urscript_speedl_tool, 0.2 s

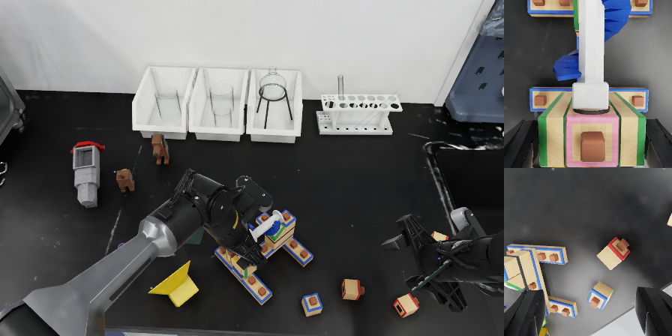R 262 592 284, -32 87 38, 52 49 -69, 56. L -23 630 341, 21 96 18, 67 0 -74, 63. Camera 766, 0 76 65, 100 0 0

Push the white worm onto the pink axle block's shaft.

speedl(in_tool([0.000, 0.000, 0.000, 0.00, 0.00, 0.00]), a=5) # right
rq_move(109) # right
speedl(in_tool([0.000, -0.004, 0.012, 0.00, 0.00, 0.00]), a=5) # left
rq_move(198) # left
